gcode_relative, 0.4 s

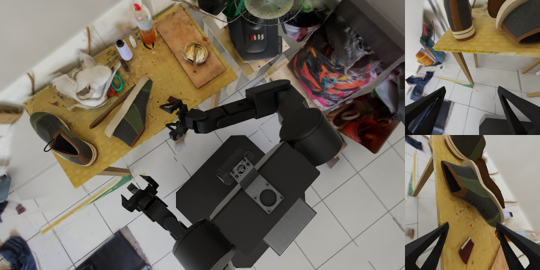R 517 0 81, 81 46 -37, 54 -32 78, 90. L 423 289 21, 83 12 -54, 5 -99 -14, 99. Base. Camera 242 75 1106, 11 -12 -99, -72 -70 0

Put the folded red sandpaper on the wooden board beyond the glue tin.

T1 G91 G1 X2.4 Y-17.2 Z-0.4 A6.1 B9.9 C-10.3 S89.9
